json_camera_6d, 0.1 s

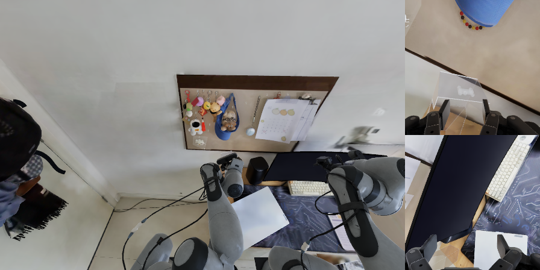R 582 189 787, 0 25 97, 42 88 -23, 90. L 188 162 1054, 12 -26 96, 89 -40 -22, 52. Camera 1153, -2 -70 -71
{"right": {"position": [0.582, 0.189, 0.787], "rotation": [0.906, -0.411, 0.104, 0.424, 0.875, -0.232], "gripper": 0.090}, "left": {"position": [0.188, 0.162, 1.054], "rotation": [-0.438, -0.879, -0.188, 0.891, -0.397, -0.218], "gripper": 0.052}}

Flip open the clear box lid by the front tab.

{"right": {"position": [0.582, 0.188, 0.787], "rotation": [0.906, -0.411, 0.104, 0.424, 0.875, -0.232], "gripper": 0.090}, "left": {"position": [0.192, 0.148, 1.054], "rotation": [-0.419, -0.886, -0.197, 0.901, -0.379, -0.211], "gripper": 0.052}}
